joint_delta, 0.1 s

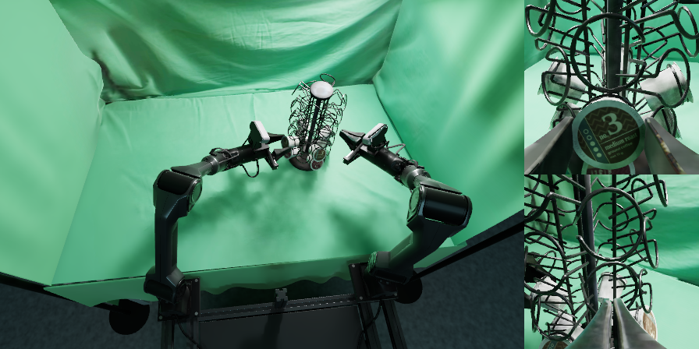R joints -21 94 -39 -70 -65 37, 392 -243 206, 77 62 -15, 62 -78 -1, 0. L joints -24 125 -76 63 -52 -38, 427 -63 128, 33 -93 -16, -94 -33 1, 49. Camera -163 46 991, 48 -3 -87, -8 -100 -1

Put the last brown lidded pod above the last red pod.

L495516481501496499495
